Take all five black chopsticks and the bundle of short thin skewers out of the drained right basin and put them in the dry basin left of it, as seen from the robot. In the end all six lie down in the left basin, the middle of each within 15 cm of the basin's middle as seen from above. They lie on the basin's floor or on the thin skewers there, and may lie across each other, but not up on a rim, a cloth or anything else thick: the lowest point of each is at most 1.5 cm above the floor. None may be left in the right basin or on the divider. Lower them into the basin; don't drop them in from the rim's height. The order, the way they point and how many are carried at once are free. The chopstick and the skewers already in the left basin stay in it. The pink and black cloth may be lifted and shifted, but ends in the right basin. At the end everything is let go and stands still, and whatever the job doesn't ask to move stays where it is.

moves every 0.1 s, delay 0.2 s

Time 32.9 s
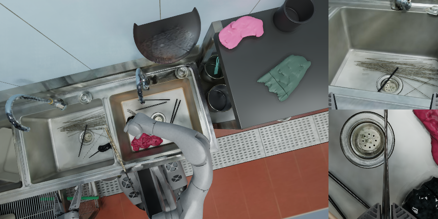C585 R461784256497599516445512418012e534673227 L369734162472560575593498536119e420708032

hold
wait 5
R495490502500502502490
R490480504500505503490
R482461509500510506490
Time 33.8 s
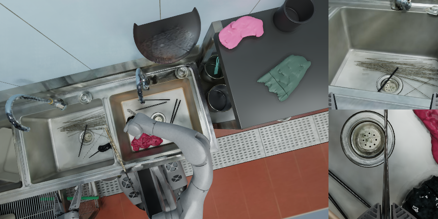C585 R460783256496599516443511418012e534671227 L369734162472560575593498536119e420708032

R475446512500512509490
R470437514499514511490
R467434513498515512490
R463434512495516514490
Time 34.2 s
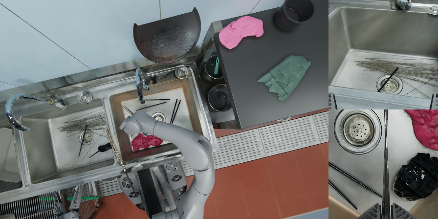C585 R451764259488598515430502429012e534665225 L369734162472560575593498536119e420708032

R461435510493516516490
R456442502488516517490
R451448494484516518490
R445466485480517516490
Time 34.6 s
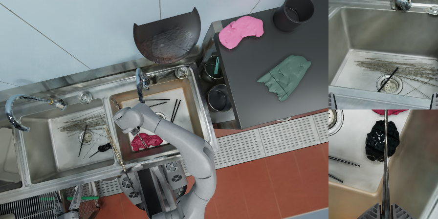C585 R434739261469595508417477449012e532658223 L369734162472560575593498536119e420708032

R440481480478518514490
R438504478479519508490
R438519478481519504490
R440534478484518500490
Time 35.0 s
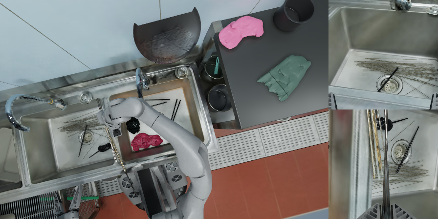C585 R410727253449586491416449483012e524660224 L369734162472560575593498536119e420708032

R442540479487517498490
R445548481490517496490
R448553484493517496490
R454559487496515495490
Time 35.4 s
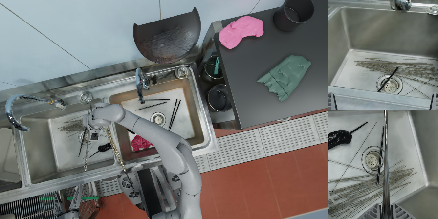C585 R387742246448585489415450515012e510666225 L369734162472560575593498536119e420708032

R459563489498513495490
R465567488501509495490
R471570486504506495490
R477573486507503495490
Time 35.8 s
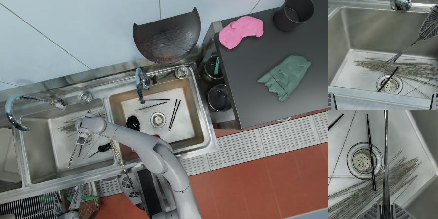C585 R370765243452587497417455533012e493676222 L369734162472560575593498536119e420708032

R480573486509501495490
R484570486509499496490
R487568487508498497490
R493552489505498498490e487544486
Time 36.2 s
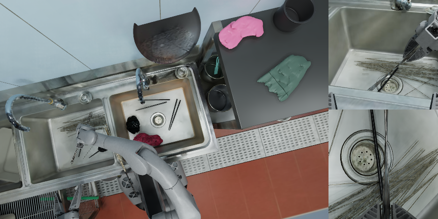C585 R362792240458590509415457530012e480690216 L369734162472560575593498536119e420708032

R496538490503499499490e494536490
R500522495
R500509497
R498501499
